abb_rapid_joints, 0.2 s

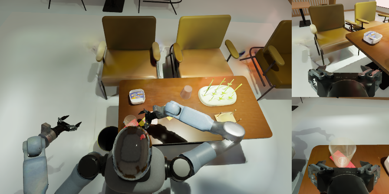R joints -151 -31 109 119 59 -24 -36, 333 21 694, -7 74 -67, 100 9 0, 103. L joints 128 -52 -110 -124 -50 36 52, 298 446 766, 76 -31 -57, -38 -92 -1, 103. Camera -80 -41 1778, 50 1 -87, 5 -100 2
T_ROB_R: MoveAbsJ [-150.9,-31.5,109.5,118.9,58.8,-24.3,-36.1], vmax, fine, tool0;
T_ROB_R: g_MoveTo 103.4;
T_ROB_L: MoveAbsJ [127.7,-52.4,-109.9,-123.5,-50.4,35.7,51.9], vmax, fine, tool0;
T_ROB_L: g_MoveTo 103.4;

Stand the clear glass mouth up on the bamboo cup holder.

T_ROB_R: MoveAbsJ [-151.0,-33.8,108.9,118.6,59.6,-24.6,-33.8], vmax, fine, tool0;
